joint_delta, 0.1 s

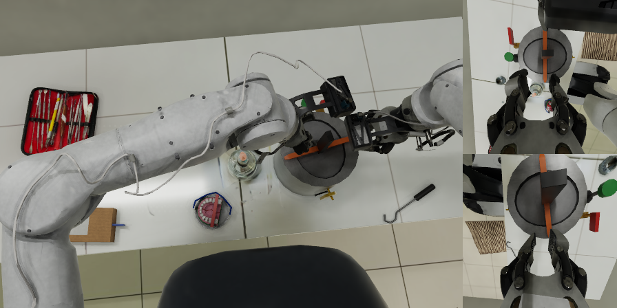R joints 59 -44 -80 -92 -40 -57 -16, 401 -300 194, -5 48 -88, 100 8 -1, 26. L joints -15 -85 3 -80 -6 -5 -57, 411 -171 263, 10 -50 -86, -98 -19 -1, 38. Camera 188 6 993, 26 -3 -97, -10 -100 0

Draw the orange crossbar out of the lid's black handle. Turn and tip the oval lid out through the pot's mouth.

R475466489542432503396501 L503482497506500514509501
